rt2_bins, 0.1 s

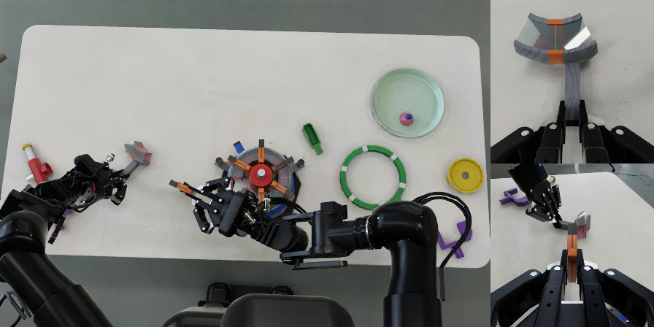R 325 156 159, 39 78 -48, 92 -38 14, 12. L 380 351 20, 40 -38 -84, -68 -73 0, 15. Camera 140 29 1358, 21 1 -98, 5 -100 0

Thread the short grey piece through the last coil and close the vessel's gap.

0 128 128 128 128 128 128 255 128 128 134 128 128 128 255
